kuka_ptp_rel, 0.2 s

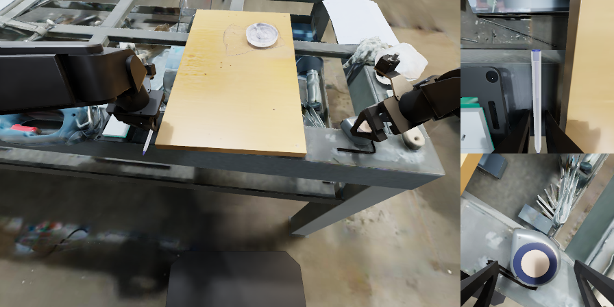R joints -41 64 56 -117 -68 -20 68, 499 -286 29, 32 16 -94, 44 -90 0, 86. L joints 76 -45 -98 109 97 59 -61, 518 215 -4, 4 -1 -100, -10 -100 0, 16. Torso joints 40. Base. Camera 218 26 389, 50 0 -87, 0 -100 0

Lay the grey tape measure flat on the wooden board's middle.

R: PTP_REL {A1 0.77, A2 -0.44, A3 0.53, A4 0.85, A5 0.61, A6 0.21, A7 -0.99}
R: GRIP(85.5)
L: PTP_REL {A1 0.93, A2 0.00, A3 0.00, A4 0.24, A5 0.00, A6 0.75, A7 -2.20}
L: GRIP(16.8)
